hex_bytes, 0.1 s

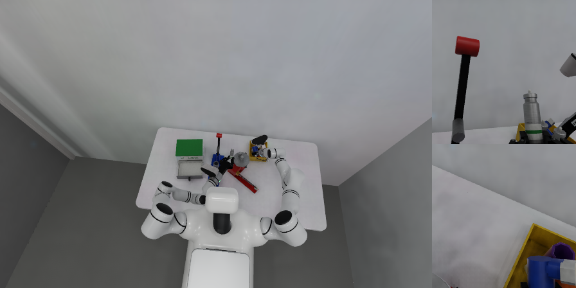R 268 1326 714, -12 87 48, 93 -7 36, 32. L 90 1222 618, 55 16 82, 83 -21 -51, 21. Camera 1379, 0 86 51, 100 0 0

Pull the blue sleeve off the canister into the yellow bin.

80D7ED8017F68128064B8800800800800800800DB9
